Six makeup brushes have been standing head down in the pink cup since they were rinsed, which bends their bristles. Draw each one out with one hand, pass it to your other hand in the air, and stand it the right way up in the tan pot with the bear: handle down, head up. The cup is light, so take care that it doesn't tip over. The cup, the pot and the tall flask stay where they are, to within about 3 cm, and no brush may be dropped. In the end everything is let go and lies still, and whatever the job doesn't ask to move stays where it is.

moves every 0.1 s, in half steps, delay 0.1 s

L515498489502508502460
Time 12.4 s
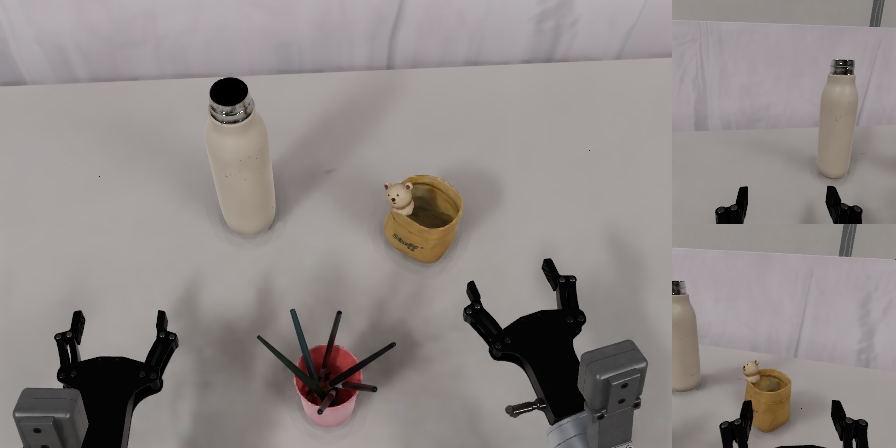C558 R542665340471498596596494529070e584660201 L450669332499505600600502501070e450660184

L532498477502516504460
L550498462503524506466
L560496455503530506486
L550500460502526504495
L550498462503526506500
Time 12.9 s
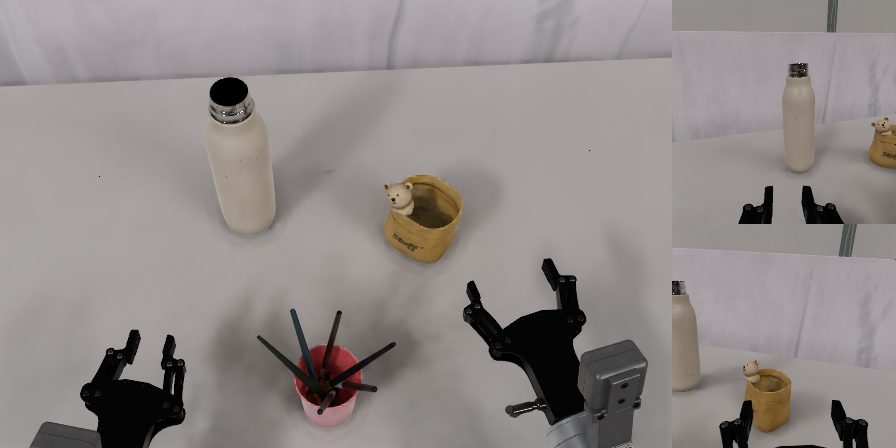C558 R542665340471498596596494529070e584660201 L459667324516502599598506484025e446657179

L558498457505530507500
L552498461503526506500
L550500460501524506500
L558496457503528506500
L552498461504526504500
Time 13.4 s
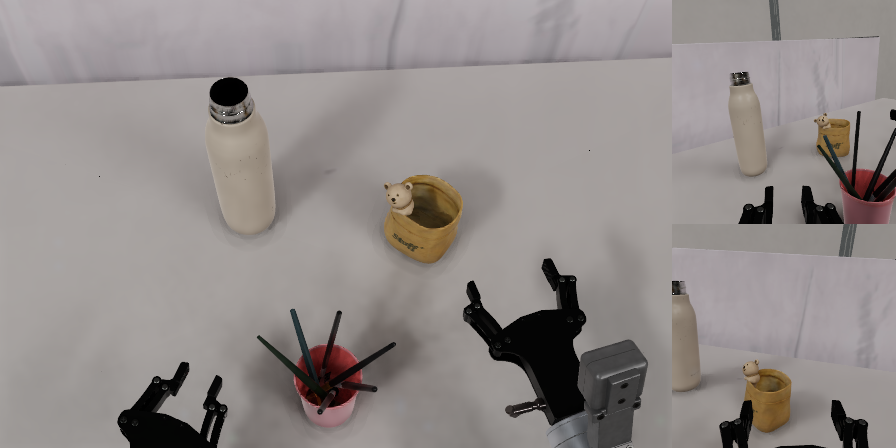C558 R542665340471498596596494529070e584660201 L474666314541500591590514459025e439652175

L550498462504526504500
L550498462503526506500
L543498466503522506500
L532498477502516504500
L526500480502514502500
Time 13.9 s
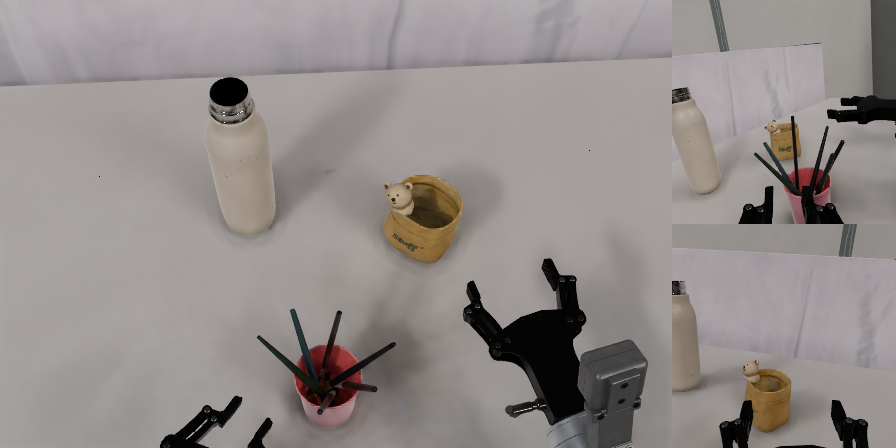C558 R542665340471498596596494529070e584660201 L484665306557500582581518444025e434649174

L524498482502512502500
L520500484500510502500
L517500488500508502500
L515500487502508502500
L515500487502508502500
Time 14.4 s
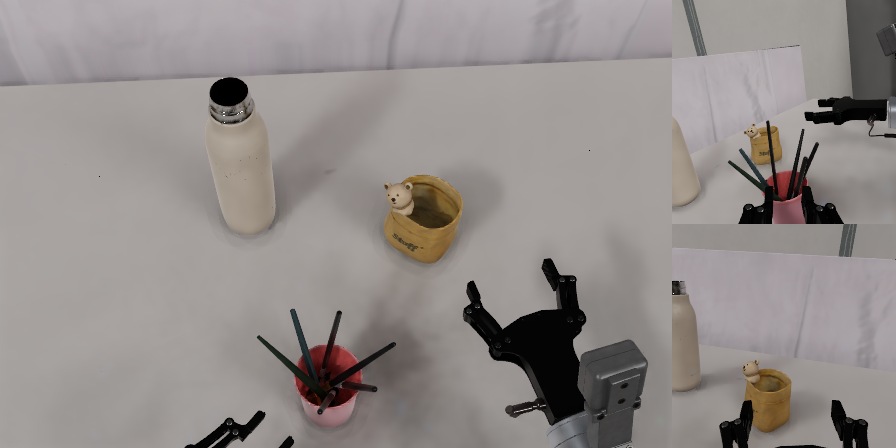C558 R542665340471498596596494529070e584660201 L489664302564500576575521437025e432648174

L515500489500506502500
L515500489500506502500
L511500491
L507502495
L504502496
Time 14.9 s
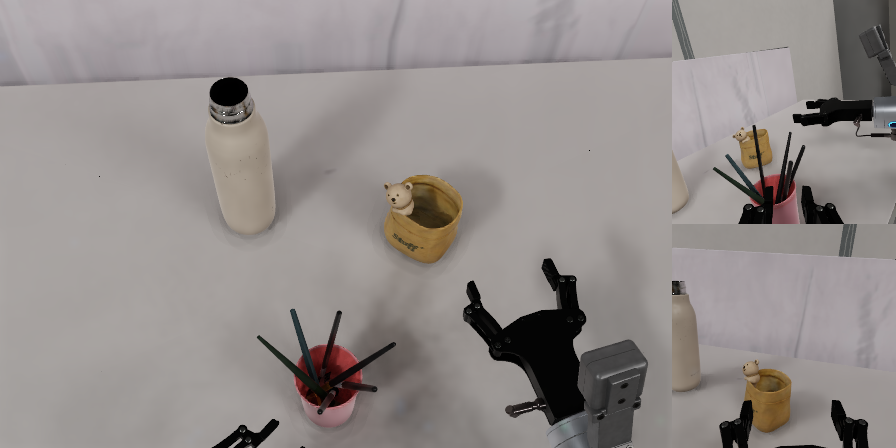C558 R542665340471498596596494529070e584660201 L491664301567500574572522435025e431647175

hold
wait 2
L517500514502502502500
L533498529504502502500
L536494540
L533496537
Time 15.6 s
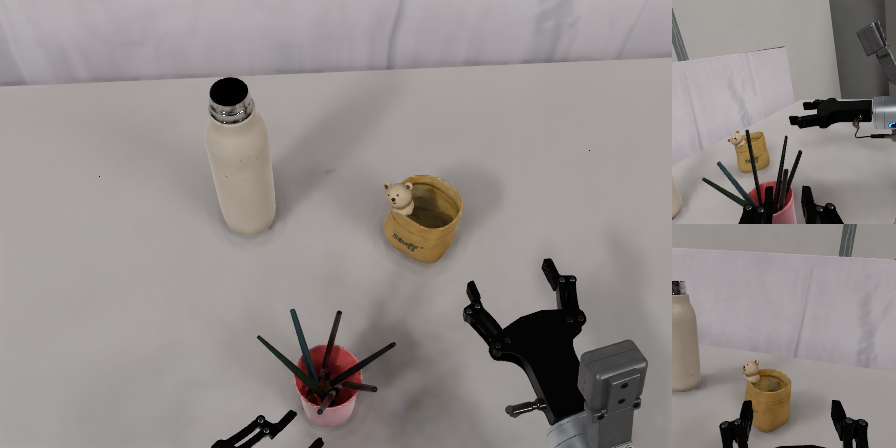C558 R542665340471498596596494529070e584660201 L496664304568500573571523434025e432650178

L521498528
L514498519
L507500511500498500475
Re512498503 L503500506500498500475
Re514498505 L502500502500500500486
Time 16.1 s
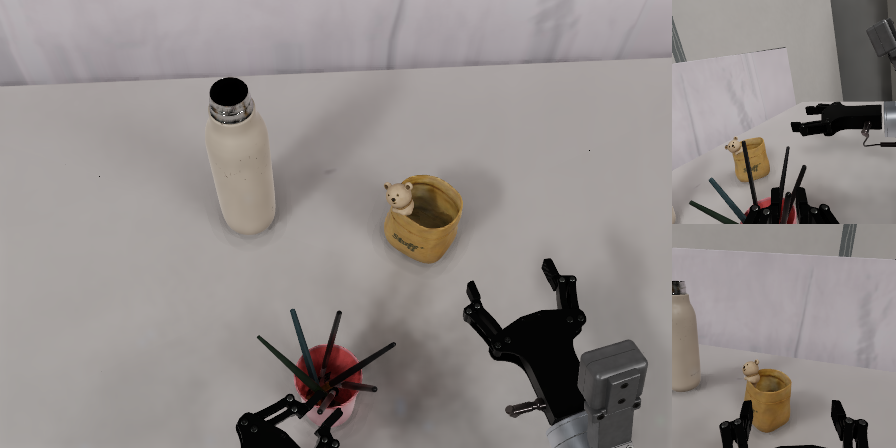C558 R542665340471498596596495529070e584660201 L500664309568500574572524434009e435653182

L502500502
R496494500497498506500 L498486496
R492488497495498512500 L495472491
R490478497490498519495 L490450481
R486476495486496525495 L486438475
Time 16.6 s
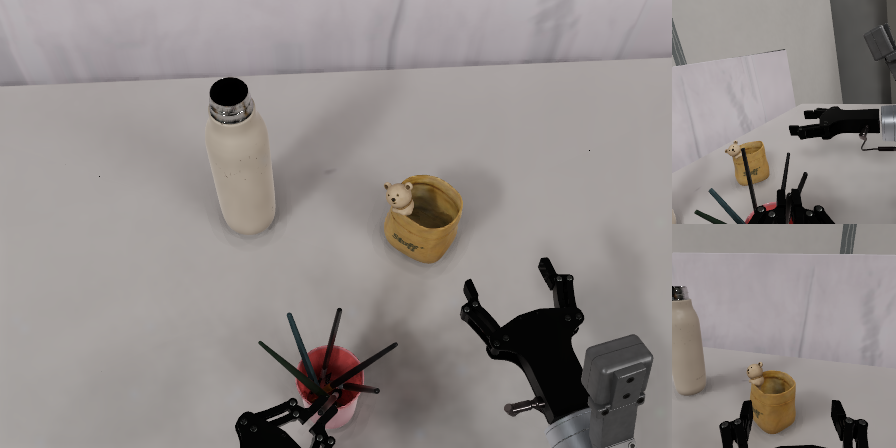C558 R540663340470500595595501530070e585660201 L500660307568500573571523434004e434652181

R492480497492496517500 L490454481
R492480497492496517500 L490454481
R488478495486496525500 L486442477
R490478495490498519500 L490452481
R490478495490496519494e510500505 L489452485497496492496
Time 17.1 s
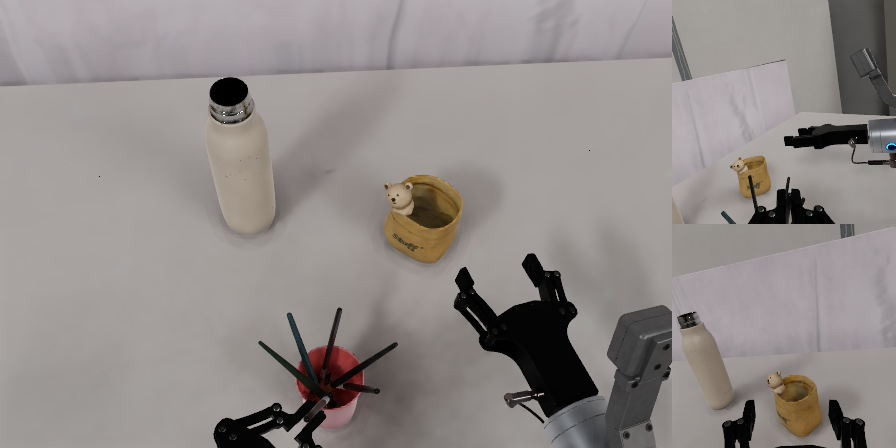C558 R537658339466503594592522533066e582660201 L498647302568500573571523434004e430647175

R486478495486494525494e511500507 L485440485492494483496
R488480497493496515500 L489454489497496490496
R488478497492498517500 L491466509494494483496
R484476497486496525500 L490464525487492471496
R484468497485494529495e497502508 L492458541487490467496
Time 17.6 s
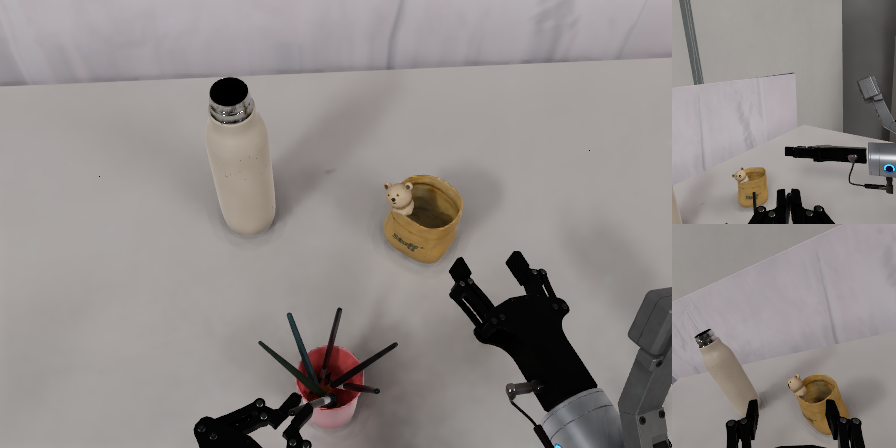C558 R534654338461506592584542533061e581660201 L496637301565496576576508436004e431646173

R486466497485494531495e503502510 L493466552487490467496
R484468495485494529494 L497474558485492466496
R482466494485496529500 L496480562485492466496
R482468496485496529495 L496482562485490466496
R484468497485494529500e502502516 L496486560485490466496
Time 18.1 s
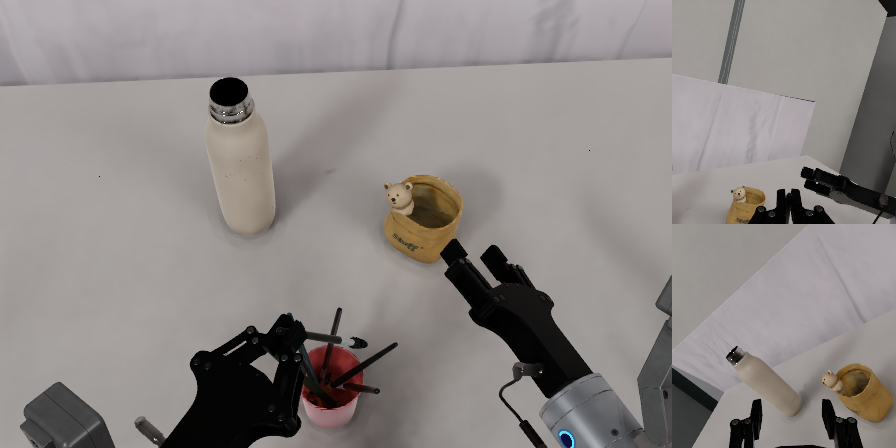C558 R529646336454507589568568529053e577661203 L494631314556489582579476444004e441656182

R484468497483494529495e514502519 L497486554485492464496
R480470494485492527500 L497490552485492464496
R477468492485492529495 L498490546485490466496
R484470495483494529500e499502514 L498490542485490466496
R484466495485494529500e512502519 L499490534485492464496
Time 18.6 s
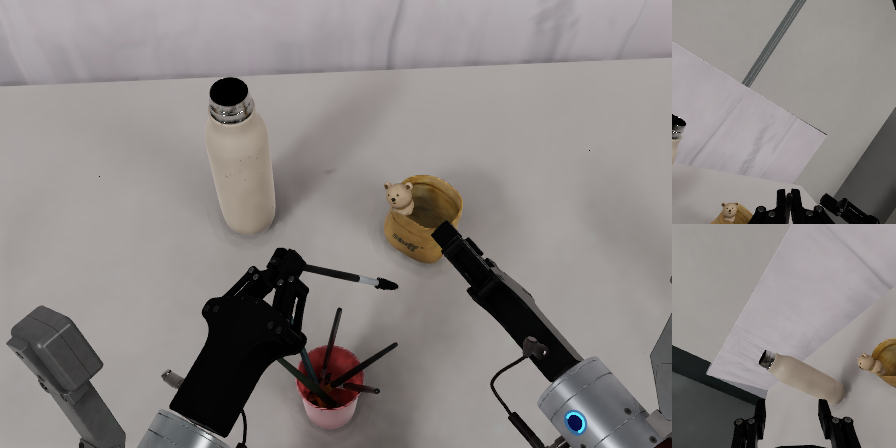C558 R524639335447506585544587521047e574662206 L493628327544486589571445456004e454662191

R480470494485494527500 L499490530485492464496e530508525
R476470494483494529495 L500492526485492466496e516504522
R480468494485494529495e506502517 L502492520485492468496
R490480497492496517500e539500518 L501494512492494481496
R486490495493494511500 L501492508494496483496e491500511
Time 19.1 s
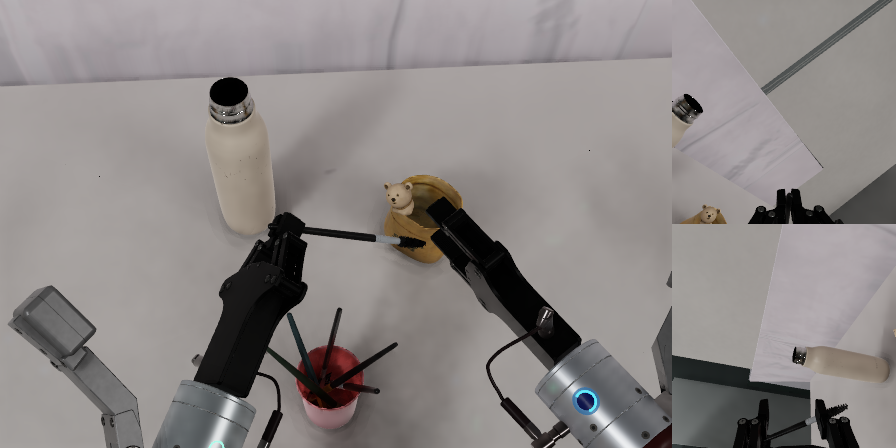C558 R520630334443502582518598510041e573662209 L493627333533487594553421470004e463664196

R483488492489494515500 L497494508492494479496e481500512
R484484495490496517500e521500516 L501494508492496481496
R492488497495498510500e541498516 L504494504495498487496
R490494495495494506494 L502494504495498487496e483500510
R488492495493494509494 L500496504494496483496e477500512
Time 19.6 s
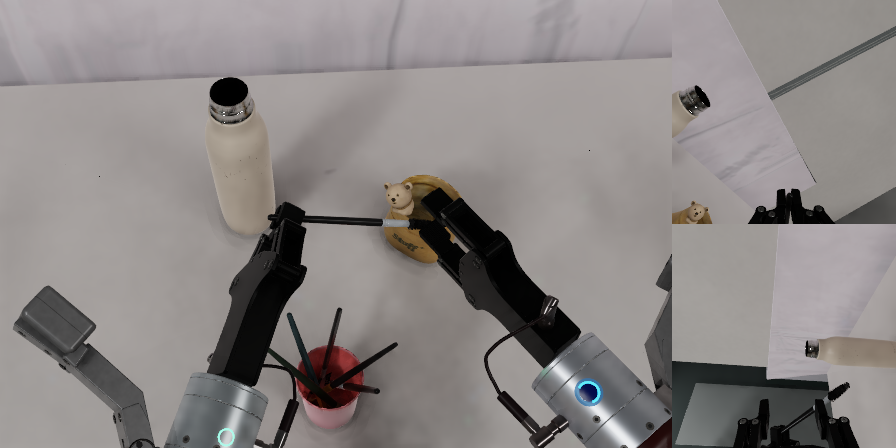C558 R518627333440501580507600504040e578662212 L492626335528489595542412477004e463665198

R490490495493496511500 L502496504494496483496
R492492497493498509500e523498512 L504494504493496485496
R496496498e535496513 L500494504490494477496e501500512
R492502495 L500494504487492469496e499500516
R492502495500496498495 L502496502485492468496
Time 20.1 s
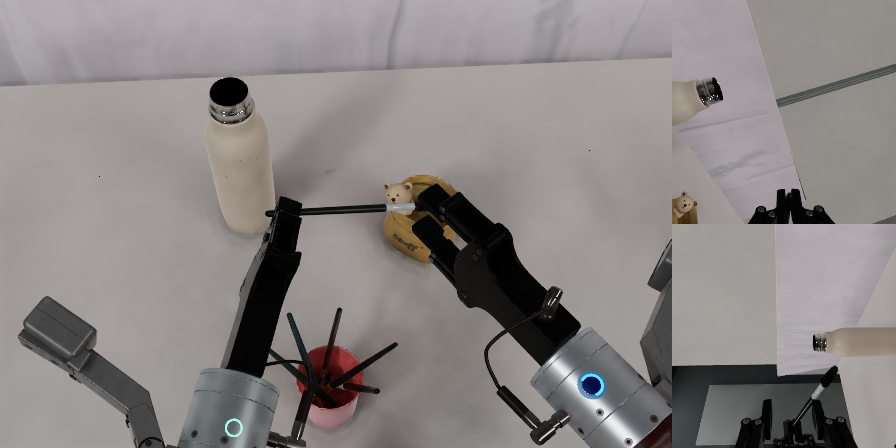C558 R517625333439500579499600500035e581662214 L492626336521492598527404487004e463665200

R494502495500498498495 L504492502485492466496
R496502498 L502492502487492467496e510502517
R496504498e522496506 L502494500489494471496e492500519
R496502498e522496506 L502496500495498486496
L502494500
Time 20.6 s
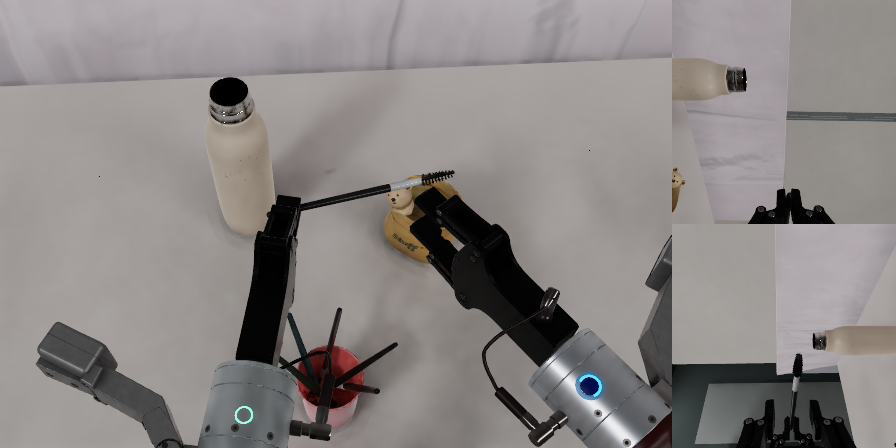C558 R516625333439500579500600500031e582661214 L492626336514500599501400500004e466665204

hold
hold
hold
hold
hold
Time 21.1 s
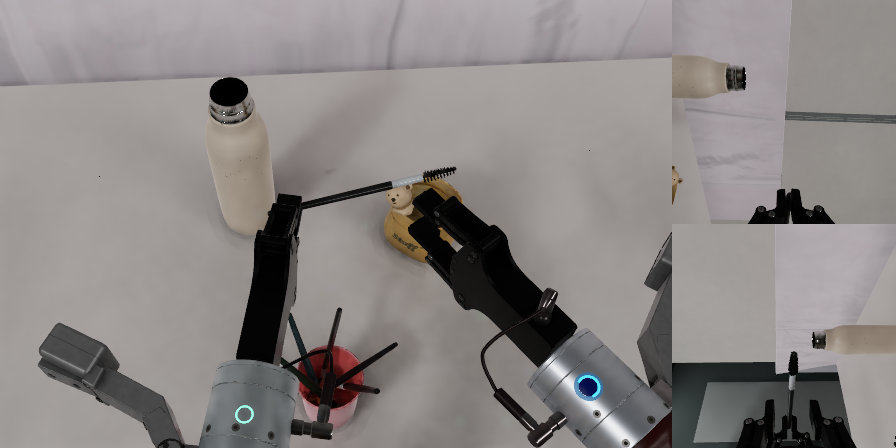C558 R516625333438500579500600500031e582661216 L492625336513500599500400500004e465665204

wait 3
R482500520500504500500
R464500541500508500500
R460502542500504502486 Le461498512
R469502535500500502486e496496546 Le450496517
R486502523500500500474e513494531
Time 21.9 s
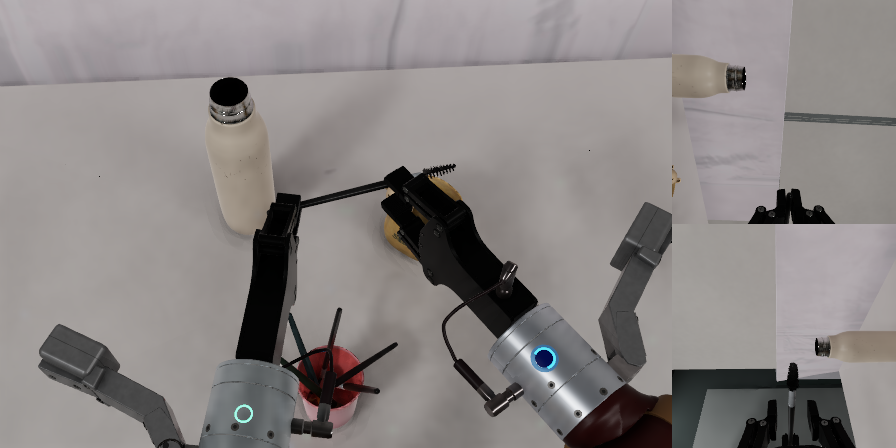C558 R511625339441499581499600500023e579661221 L492625336513499599499400500004e463665205

R493502509500500498481
R498502502500500498491 L498504500
R500504502498500500495 L498504500e461494512
R500502502500500500495 L500502498498500502521e457494514
R502500502500502500495e517496510 L500500498500500502521
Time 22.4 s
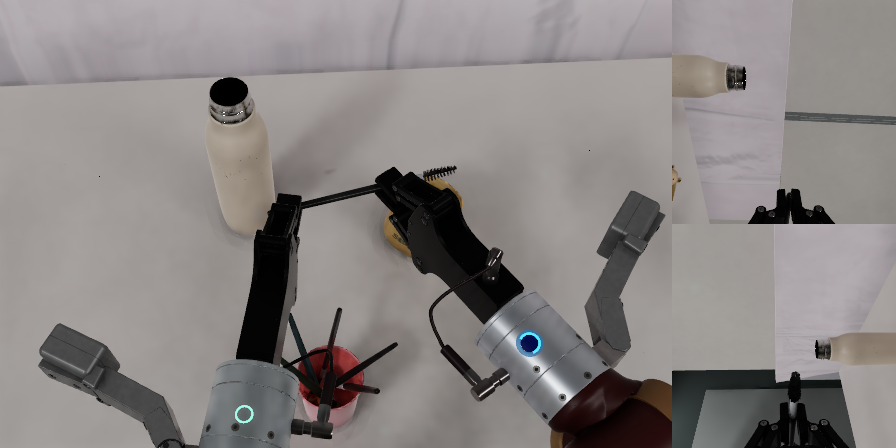C558 R509626341441500581500600500006e581661224 L492625336513500599499400500006e458664206

R508500503e523496510 L497500494500500500517
R510500503 L493500487
R522498506502498496495 L485500472
R533500511503496490495 L477502462
R543504518508494479495 L476506458503502512500
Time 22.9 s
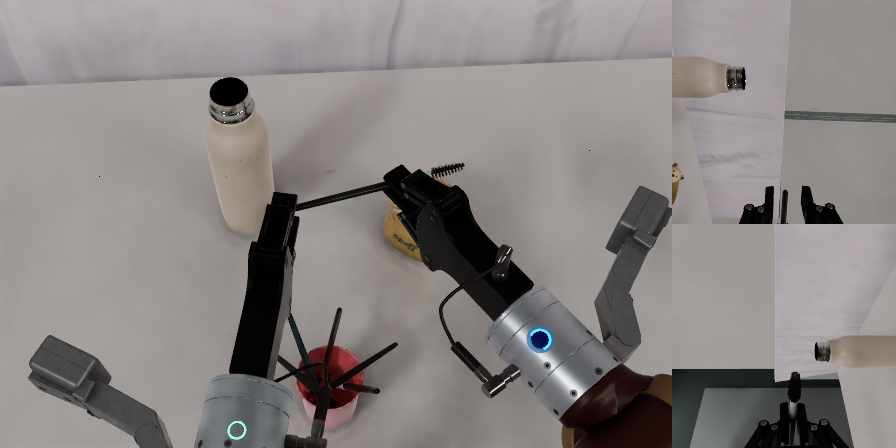C558 R511625342440501580502600501006e585660226 L491625333514500599500400500024e454664203

R544508524511492469495 L476506458506504523500
R541512530513490465495 L477514462507504529500
R537512534514490463495 L481518464507506531500
R532516539514490463495 L485528468507506531500
R526516541514488463495 L485530472507506531500
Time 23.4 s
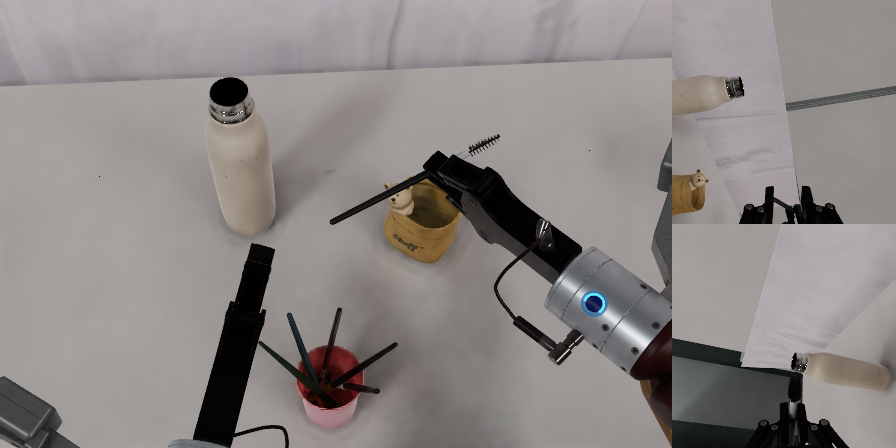C558 R520628347434510574529595513006e597654234 L486628323519497598521403493024e443659191

R520522542514488463495 L490538477505506531500
R516522546513490465495 L490542479507506531500
R512526547513490465495 L492546481507506529500
R510528547513488465495 L491550485505506531500
R509530549514488463495 L493550487505506531500
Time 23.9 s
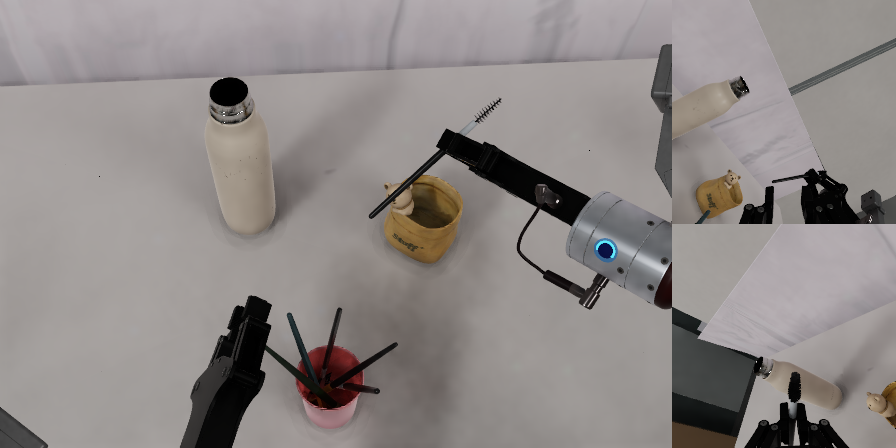C558 R523635358431525568557576530006e604645248 L484638317526496596548414483024e431651183

R509530551514488463495 L493550487507506531500
R507528551513488465495 L495552487507506529500
R507528553513490465495 L497554488507506529500
R505528551513490465495 L497552488507506531500
R506526547511488467495 L497550488507506529500
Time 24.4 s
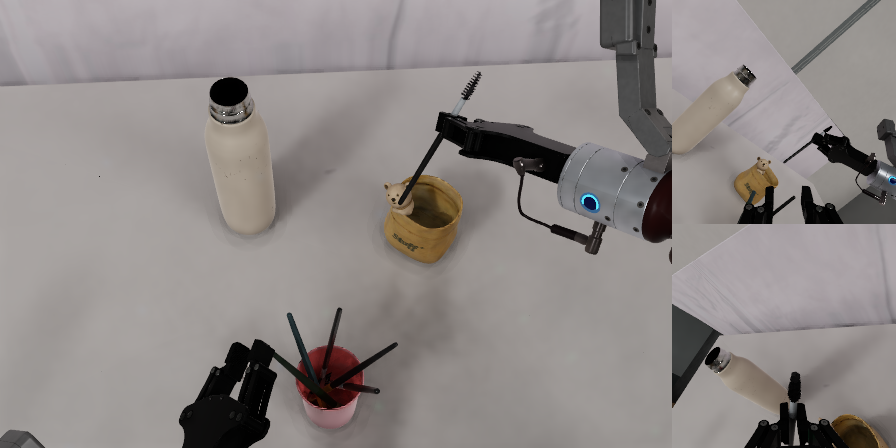C558 R525642369434537565573553544006e605636258 L484649314532497595567430475024e426647181

R503516530506492478495 L497530492504504516500
R505512529508494483495 L495526493503502514500
R504514526508494481495 L497522492506504517500
R506514527508494481495 L497524492504504516500
R502508520505496486495 L495516493503502512500
